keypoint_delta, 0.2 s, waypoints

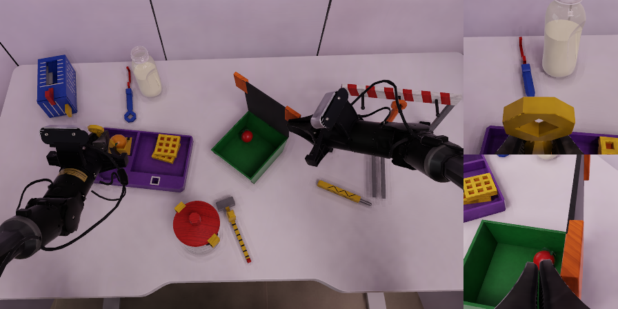R 102 679 393, -77 47 44, 50 1 86, 0. L -279 689 379, 6 46 88, 100 -2 -5, 14. Camera 850, -3 90 44, 100 3 0

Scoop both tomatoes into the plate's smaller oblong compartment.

R500500500 L501493525486527485513526484
